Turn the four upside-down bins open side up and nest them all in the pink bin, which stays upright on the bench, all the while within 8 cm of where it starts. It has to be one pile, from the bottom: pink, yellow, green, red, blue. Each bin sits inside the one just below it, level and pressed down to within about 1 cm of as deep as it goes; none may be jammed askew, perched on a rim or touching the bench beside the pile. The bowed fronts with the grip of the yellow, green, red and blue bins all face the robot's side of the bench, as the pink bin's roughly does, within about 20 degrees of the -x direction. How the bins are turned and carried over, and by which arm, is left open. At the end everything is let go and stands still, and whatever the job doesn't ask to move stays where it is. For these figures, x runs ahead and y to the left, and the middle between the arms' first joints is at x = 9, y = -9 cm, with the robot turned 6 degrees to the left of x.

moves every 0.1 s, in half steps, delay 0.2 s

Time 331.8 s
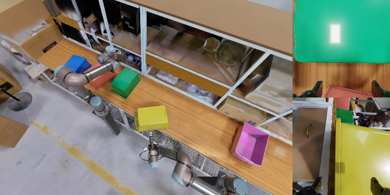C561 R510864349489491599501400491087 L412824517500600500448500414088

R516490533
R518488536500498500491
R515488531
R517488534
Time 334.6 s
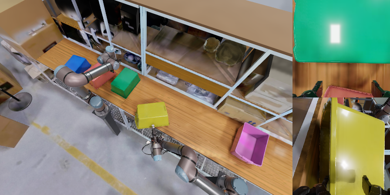C561 R516846362488492599501400492061 L412824517500600500448500414088

R499446510
R499446510
R499446510
R499448510
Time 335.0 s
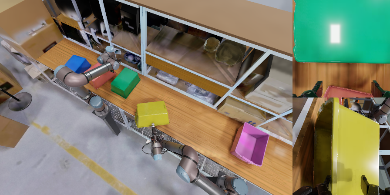C561 R515840363488492599501400492056 L412824517500600500448500414088

R499448510
R499446510
R499446510
R499446510
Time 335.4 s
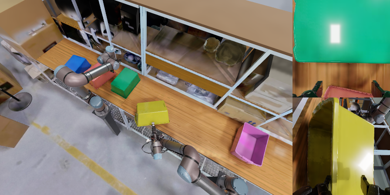C561 R515835364488492599501400492056 L412824517500600500448500414088

R500446512
R501454509
R499460517
R498466527
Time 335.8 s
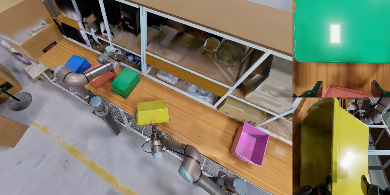C561 R515828365488492599501400492056 L412824517500600500448500414088

R498474527
R496474535
R496476538
R496480535
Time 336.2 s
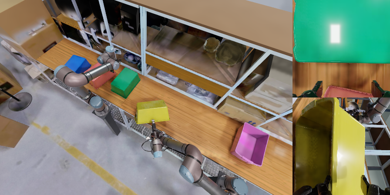C561 R515825367488492599501400492056 L412824517500600500448500414088

R498480534
R497482533
R498486527500500500491
R498490520500500500491
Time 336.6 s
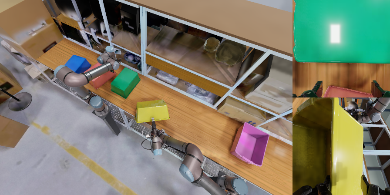C561 R514823372488492599501400492056 L412824517500600500448500414088

R500484514500500500473
R500476507500500500473
R500466504500500500460
R500454504500500500460
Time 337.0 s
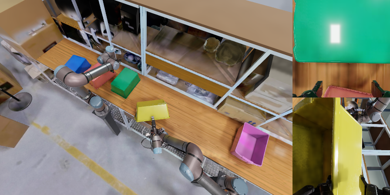C561 R514822374488492599501400492047 L412824517500600500448500414088

R501454502500500500461
R501454502500500500470
R502452499501500502480
R502450499501500502489
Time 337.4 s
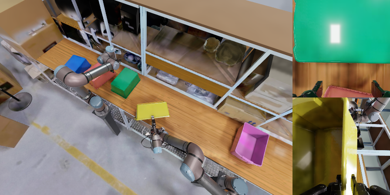C561 R514817374488492599501400492011 L412824517500600500448500414088

R501446497501500502489
R502446496500500500490
R502450496
R508454502492496498491
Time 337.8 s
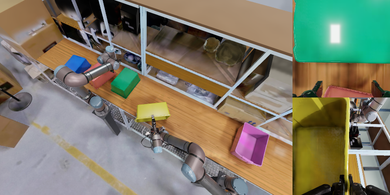C561 R514812374488492599501400492009 L412824517500600500448500414088

R515460509485494495491
R522464517477490493491
R522472517480492494491
R525474517475490494491
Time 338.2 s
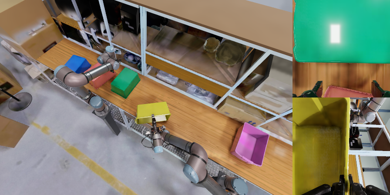C561 R515808375486496599499400496009 L412824517500600500448500414088

R526474519474488493491
R530474521470486493491
R525476517475490494491
R525476517475490494491
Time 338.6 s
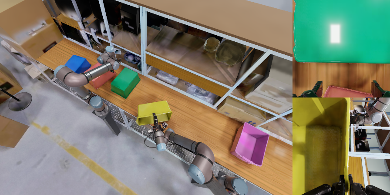C561 R518805377482507598496400506009 L412824517500600500448500414088

R528476518472490494491
R529474520471488492491
R525476517477490493491
R527476516475488494491
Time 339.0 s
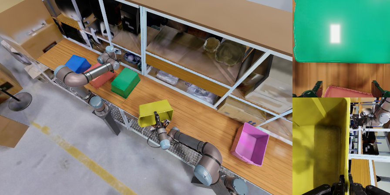C561 R520803379478519596493402518009 L412824517500600500448500414088

R528476518472488494491
R529472520470486493491
R524476516475490494491
R527476516475490494491
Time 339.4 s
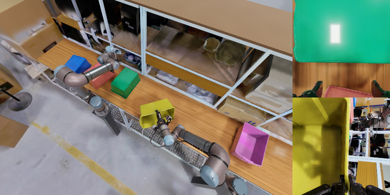C561 R523801381474529592489404527009 L412824517500600500448500414088

R528474518474490493491
R532472520471488492491
R525476517477490493491
R527476516475488494491
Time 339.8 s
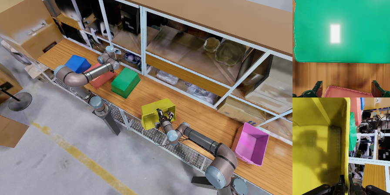C561 R526799383471540587485408537009 L412824517500600500448500414088

R528474518472488494491
R529470520471486492491
R524472516478490495491
R519470512470494490491
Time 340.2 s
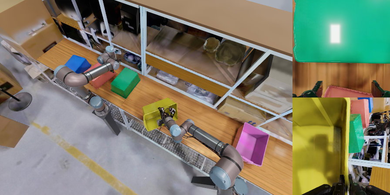C561 R529797386468552579479414547008 L412824517500600500448500414088

R514470508464496487491
R512466504456498483491
R511464503449500480491
R513462501447500476491
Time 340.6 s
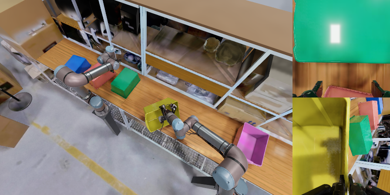C561 R531795387468561572475421556008 L412824517500600500448500414088

R513462501445500476491
R513464499445500476491
R513468499444500474491
R511474498458500482491
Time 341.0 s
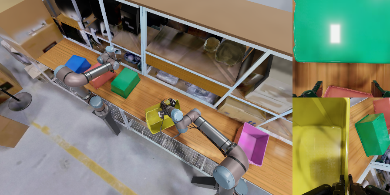C561 R532791388475578557468438571008 L412824517500600500448500414088

R509480499471500488491
R506488499484500493491
R504492500492500495491
R503496501
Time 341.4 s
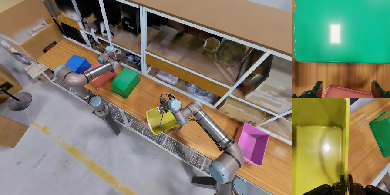C561 R533788388482590541463455582008 L412824517500600500448500414088

hold
hold
hold
hold
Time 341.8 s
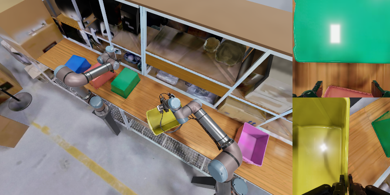C561 R534787388483591538462458583008 L412824517500600500448500414088

hold
hold
hold
hold
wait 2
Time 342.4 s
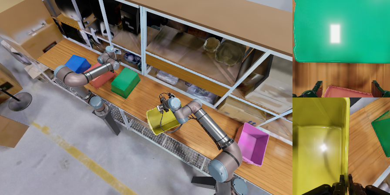C561 R534787388483591539462458583008 L412824517500600500448500414088

hold
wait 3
R512496500
R544496506497496495491
R595498511494492487491
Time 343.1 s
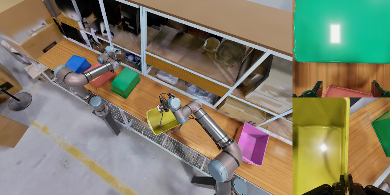C561 R534788388483591539462458583008 L412824517500600500448500414088

R655500514491486478491
R714500510488480470491
R766502498482476464491
R719502495486480471491
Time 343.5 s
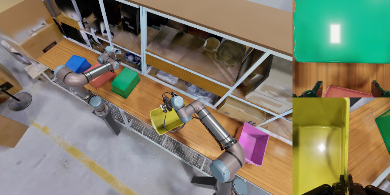C561 R547787389487593536457462582008 L412824517500600500448500414088

R743506477481476470491
R764510454475472468491
R713510459480478475491
R736512437474474474491
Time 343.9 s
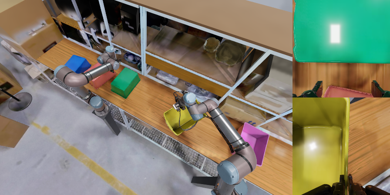C561 R576787388497596528445475579008 L412824517500600500448500414088

R749516415471470476491
R698514428476476480491
R708518407472472482491
R703520391470472486491
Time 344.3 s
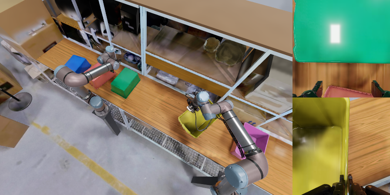C561 R605788380505598518434490574008 L412824517500600500448500414088

R702524378466470488491
R687524373468472490491
R656524383470474493491
R614520407478480495491
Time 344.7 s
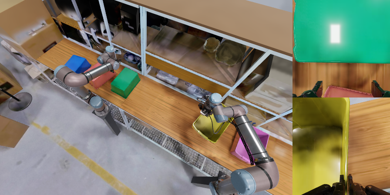C561 R629790368509599507425502567008 L412824517500600500448500414088

R572514438485488498491
R540510463492492498491
R522506482
R511504491
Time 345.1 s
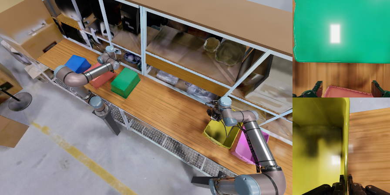C561 R641792358511599499421509561008 L412824517500600500448500414088

R505502497
R503502498
hold
hold
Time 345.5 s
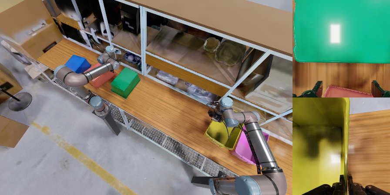C561 R643793356511599498420510559008 L412824517500600500448500414088

hold
R510500501
R539496499
R585492492501500502491
R636486480502498503491
R685482467505498504491
R724480447506496506491
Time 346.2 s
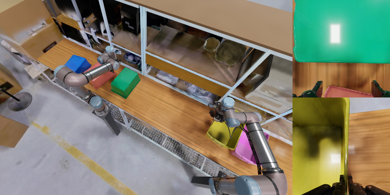C561 R650792356511599498420510559008 L412824517500600500448500414088

R748482425507496503491
R695486434507496503491
R698488416507496500491
R697492400506496499491
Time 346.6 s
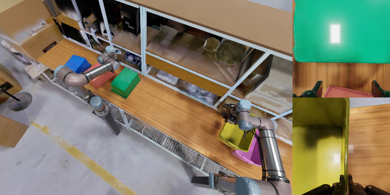C561 R677790349509600500419507558008 L412824517500600500448500414088

R705494378508494497491
R700498363507494496491
R682502357506494494491
R654504365506496494491
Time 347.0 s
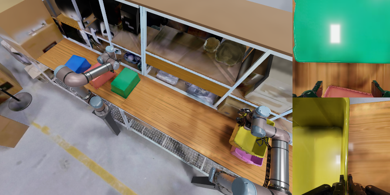C561 R698789339510600503418506557008 L412824517500600500448500414088

R621506384504496495491
R584504412504498495491
R552504444
R529502467
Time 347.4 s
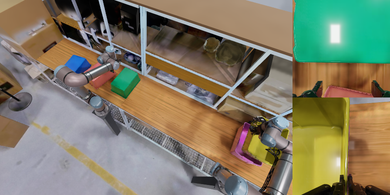C561 R719790321512599505417507555008 L412824517500600500448500414088

R514500484
R507500493
R503500498
hold
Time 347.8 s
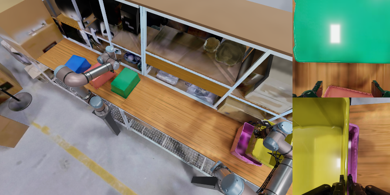C561 R722790317513599506417508555008 L412824517500600500448500414088

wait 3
R495504510499500498491
R488510519497500495491
R482516528496502493491
R478520533495502492491
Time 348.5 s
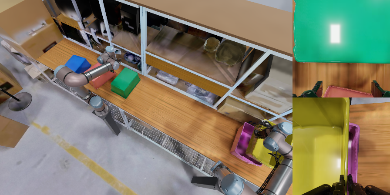C561 R722790317513599506417508555008 L412824517500600500448500414088

R479520530496502493491
R477520531497502492491
R478522533497502492491
R476522534496502490491
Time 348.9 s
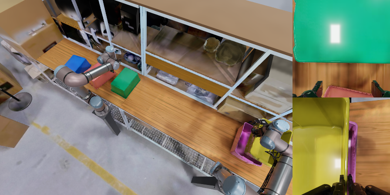C561 R720792321517599504418511556008 L412824517500600500448500414088

R476524537496502490491
R478522533496502490491
R478528525496502493491
R481534519
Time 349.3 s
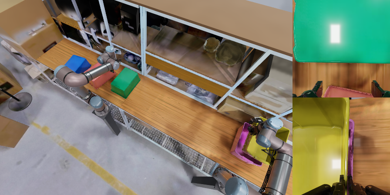C561 R717794325520598503418515556008 L412824517500600500448500414088

R481538512
R482540509
R484542501498500501491
R487544494
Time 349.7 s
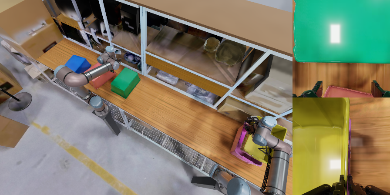C561 R715799327522598502419517556008 L412824517500600500448500414088

R488546489499500506491
R490542488
R496540493498500508491
R502542496498500508491
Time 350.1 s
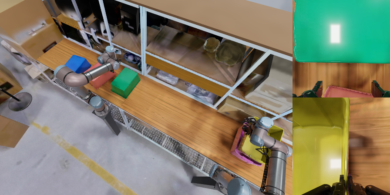C561 R713803327521598502419517556008 L412824517500600500448500414088

R508544502496500509491
R512546504495500510491
R513548506495500510491
R513548506493500511491
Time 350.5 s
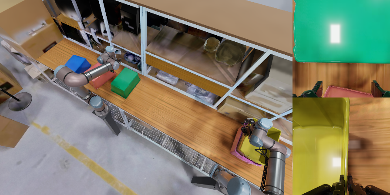C561 R713808326518598501419514556008 L412824517500600500448500414088

R513548506493500511491
R513544506495500510491
R513544506495500510491
R510546505496500509491
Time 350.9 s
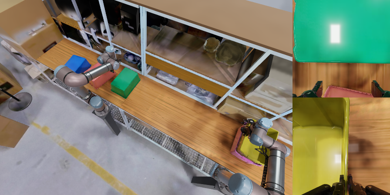C561 R715814327514599499418512556008 L412824517500600500448500414088

R510546505495500508491
R509548506495500508491
R509550506495500508491
R507538503496500505491
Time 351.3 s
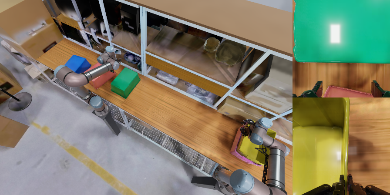C561 R716819328510599497418510556008 L412824517500600500448500414088

R504540502
R504540502
R501536502
R501534502
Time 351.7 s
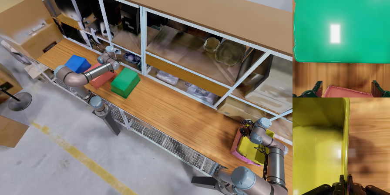C561 R717824329508600496417509556008 L412824517500600500448500414088

R500530500
R500524500
R500520500
R500514500500500500523
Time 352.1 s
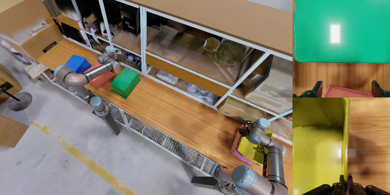C561 R718828329507600495417509556008 L412824517500600500448500414088

R500508500500500500523
R499506498500500500523
R499504498500500500523
R499502498500500500518
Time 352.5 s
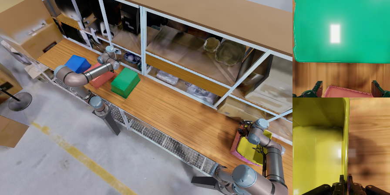C561 R718830329508600496417509556014 L412824517500600500448500414088

hold
hold
hold
hold
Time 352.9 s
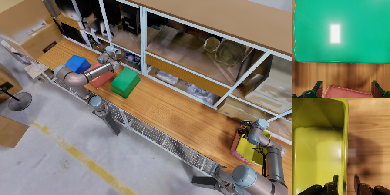C561 R717830329508600496417509556031 L412824517500600500448500414088

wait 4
R500488500
R500476500
R501470502
R501462502500500500537
R501458502500500500537
R501454502500500500537
R501452502500500500537
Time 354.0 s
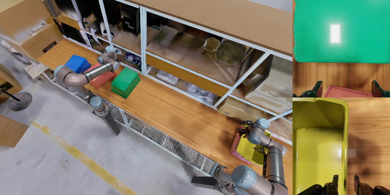C561 R717826329507600495417509556031 L412824517500600500448500414088

R501450502500500500527
R501450502500500500513
R500452500
R500464500
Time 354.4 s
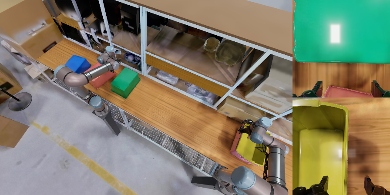C561 R717821329507600495417509556068 L412824517500600500448500414088

R500474500
R501486502
R501492502
R501496502
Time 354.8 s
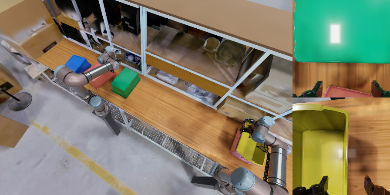C561 R717817329507600495417509556068 L412824517500600500448500414088

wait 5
L499510498
L498522497
L499534494
L497544492
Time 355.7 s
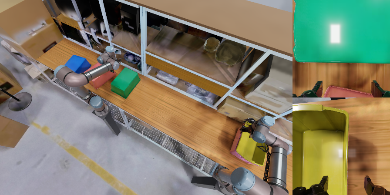C561 R718816329507600495417509556068 L412824517500600500448500414088

L497548492
L499548491500502500500
L499550494
L499550494
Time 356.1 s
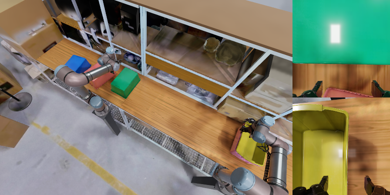C561 R718816329507600495417509556068 L411829516500600500448500414088

L500550496
L499550498
L499552498
L499552498
